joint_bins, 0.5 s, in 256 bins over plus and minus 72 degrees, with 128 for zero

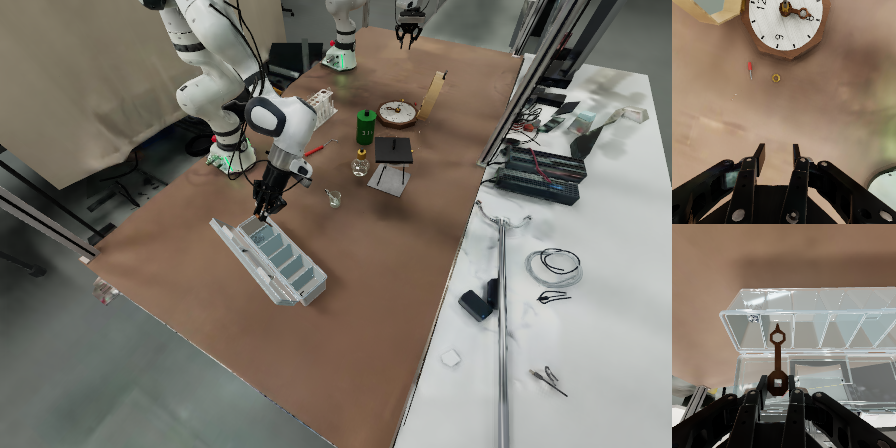R joints -10 -2 -12 -139 -52 126 -57, 397 -809 197, -19 -61 -77, 96 -29 -1, 30. L joints -25 -19 10 -147 4 129 51, 404 420 230, 0 -1 -100, -93 -36 0, 38. Camera 852 -1125 857, -29 49 -82, 88 48 -2

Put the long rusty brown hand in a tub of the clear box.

128 143 127 128 121 138 143 0 128 128 128 128 128 128 128 110
